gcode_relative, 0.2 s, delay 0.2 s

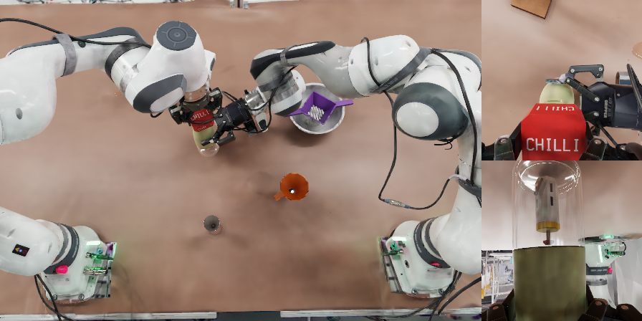R 333 140 136, -38 89 -23, -92 -39 0, 68. L 332 121 249, 5 1 -100, 42 -91 1, 62. Camera -82 9 1055, 33 0 -94, -1 -100 -1

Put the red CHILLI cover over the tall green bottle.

T1 G91 G1 X0.0 Y0.0 Z0.0 A0.0 B0.0 C0.0 S28.4
T2 G91 G1 X0.9 Y1.1 Z-0.3 A0.0 B0.0 C0.0 S21.6
